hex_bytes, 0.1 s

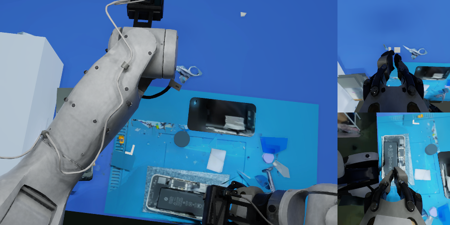R 80 854 37, -74 66 14, 18 0 98, 0. L -35 839 323, 1 95 30, 100 0 -5, 0. Camera 885, 0 97 25, 100 0 0

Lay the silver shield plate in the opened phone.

800800800800800800FFF800800800800800800AAC
